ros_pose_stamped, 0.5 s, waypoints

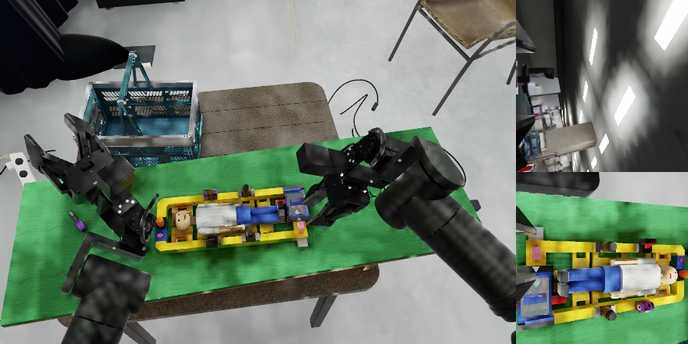R 488 -132 232, 2 51 -86, 100 -6 0, 39. L 601 297 434, 73 55 41, 64 -76 -13, 60. Camera 143 37 937, 54 -9 -84, -17 -99 0
right_pose: {position: {x: 0.4881, y: -0.1320, z: 0.2324}, orientation: {x: -0.701, y: -0.663, z: -0.190, w: 0.182}}
right_gripper: {position: 0.0392}
left_pose: {position: {x: 0.6014, y: 0.2968, z: 0.4344}, orientation: {x: -0.528, y: -0.134, z: -0.775, w: 0.320}}
left_gripper: {position: 0.0599}

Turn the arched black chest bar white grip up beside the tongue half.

right_pose: {position: {x: 0.4881, y: -0.1319, z: 0.2323}, orientation: {x: -0.701, y: -0.663, z: -0.190, w: 0.183}}
right_gripper: {position: 0.0400}
left_pose: {position: {x: 0.5715, y: 0.2817, z: 0.3043}, orientation: {x: -0.758, y: -0.204, z: -0.581, w: 0.213}}
left_gripper: {position: 0.0604}
